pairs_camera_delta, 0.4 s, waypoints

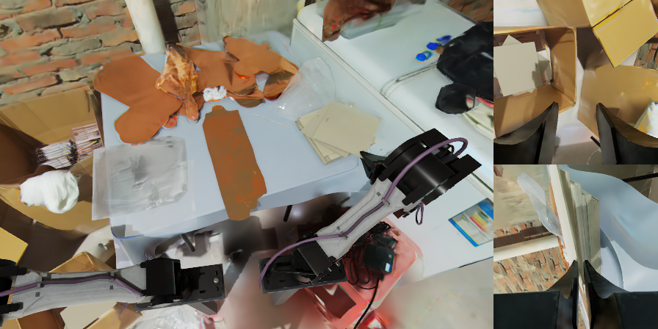R 365 -28 823, -12 -67 73, 2 73 68, 6. L -699 408 706, -67 35 66, -52 -85 -7, 42. Camera 717, 0 -54 -84

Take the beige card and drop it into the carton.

R: position x=-5 y=-17 z=-36 rotation rx=+7.3 ry=-0.8 rz=-0.3 grip=-6 | L: position x=+14 y=-86 z=-110 rotation rx=+5.8 ry=+0.2 rz=+5.5 grip=-1
